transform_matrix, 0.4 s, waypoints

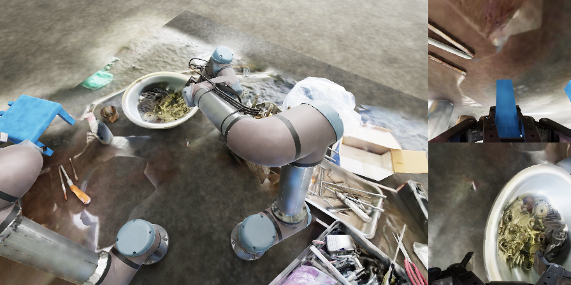R 633 11 197, 16 39 -91, 36 83 42, 87. L 421 752 102, 69 -23 -69, 30 95 -1, 31. Camera -105 -47 974, 52 -3 -85, -3 -100 1
right matrix: -0.919 0.360 0.162 0.633 0.395 0.831 0.392 0.011 0.007 0.424 -0.906 0.197; gripper: 0.087
left matrix: -0.659 0.304 0.688 0.421 0.203 0.953 -0.227 0.752 -0.724 -0.010 -0.690 0.102; gripper: 0.031

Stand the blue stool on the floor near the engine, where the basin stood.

right matrix: -0.919 0.360 0.162 0.633 0.395 0.832 0.390 0.011 0.005 0.423 -0.906 0.197
left matrix: -0.654 0.463 0.598 0.298 0.346 0.887 -0.307 0.680 -0.673 0.006 -0.740 0.129; gripper: 0.000
